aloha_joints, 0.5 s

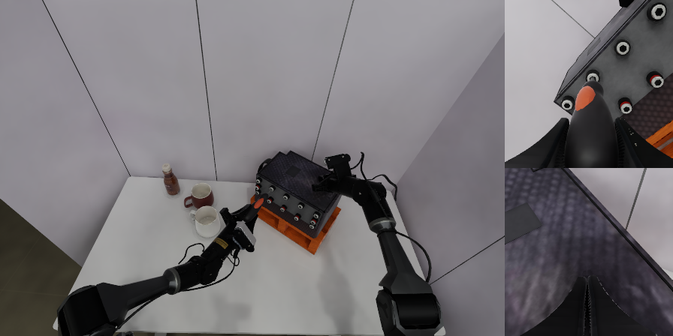R joints 5 99 -98 17 45 -24, 492 -209 265, 71 30 -64, 39 -92 -1, 0. L joints -46 86 -47 -28 -37 71, 360 19 238, 86 -51 -4, -37 -56 -74, 32. Camera -66 8 901, 68 2 -74, 6 -100 3
[-0.807, 1.508, -0.825, -0.494, -0.647, 1.246, 0.32, 0.083, 1.733, -1.711, 0.295, 0.793, -0.423, 0.00]

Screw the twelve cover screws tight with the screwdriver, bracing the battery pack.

[-0.831, 1.544, -0.797, -0.501, -0.781, 2.068, 0.00, 0.082, 1.745, -1.714, 0.294, 0.814, -0.429, 0.00]
